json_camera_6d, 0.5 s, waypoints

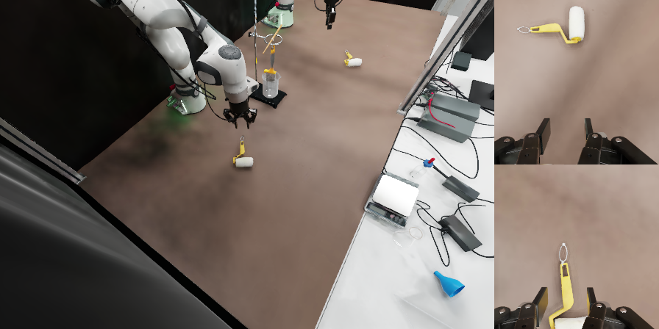R -21 -173 984, 9 51 86, 99 3 -12, 48. L 440 -753 1198, 18 52 83, -3 85 -53, 43. Camera 868, -6 -54 -84
{"right": {"position": [-0.021, -0.173, 0.984], "rotation": [0.089, -0.861, 0.501, 0.992, 0.031, -0.123], "gripper": 0.048}, "left": {"position": [0.440, -0.753, 1.198], "rotation": [0.983, -0.074, -0.171, -0.028, 0.850, -0.526], "gripper": 0.043}}

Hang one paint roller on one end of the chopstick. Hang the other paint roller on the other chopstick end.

{"right": {"position": [-0.027, -0.112, 1.029], "rotation": [-0.032, -0.764, 0.644, 0.998, -0.063, -0.025], "gripper": 0.048}, "left": {"position": [0.497, -0.756, 1.245], "rotation": [0.908, -0.395, 0.143, 0.409, 0.754, -0.514], "gripper": 0.043}}
